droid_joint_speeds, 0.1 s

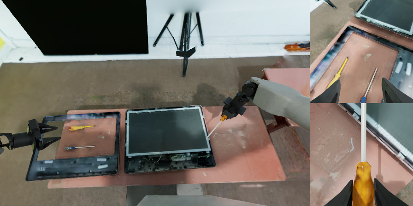R joints -45 -56 76 81 11 24 69, 489 -314 139, -25 23 -94, 70 71 -1, 27. L joints 17 91 -69 -90 55 -26 37, 370 513 219, 40 -68 -62, -86 -51 1, 54. Torso joints -363. Base. Camera 162 62 898, 47 0 -88, 0 -100 0

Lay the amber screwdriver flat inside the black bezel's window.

[0.00, 0.00, 0.00, 0.00, 0.00, 0.00, 0.00, 1.00, 0.00, 0.00, 0.00, 0.00, 0.00, 0.00, 0.00, 0.39, 0.000, 0.001, 0.043, 0.10]
